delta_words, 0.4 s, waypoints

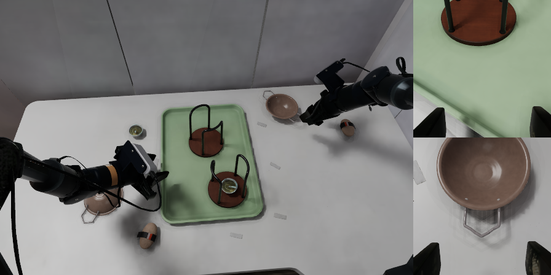R 295 609 503, -31 86 39, 78 -1 63, 60. L -127 643 348, 66 56 50, 60 1 -80, 58. Camera 699, 0 83 56, 100 0 0

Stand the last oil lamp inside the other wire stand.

R right 0 close 1 L left 111 up 9 away 88 tipaway 3 ccw 27 tipright 3 open 10
